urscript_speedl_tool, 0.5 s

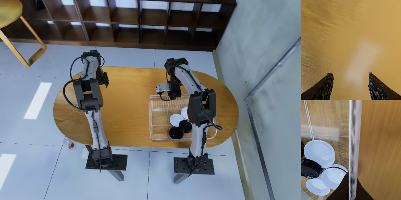R 148 813 530, 3 99 -10, -3 10 99, 3. L -278 850 628, 1 100 -1, 94 0 33, 49. Camera 956, 2 84 54, 100 -2 0

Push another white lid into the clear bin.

speedl(in_tool([-0.008, 0.008, 0.030, -0.01, 0.01, 0.04]), a=5) # right
rq_move(255) # right
speedl(in_tool([0.000, 0.000, 0.000, 0.00, 0.00, 0.00]), a=5) # left
rq_move(125) # left
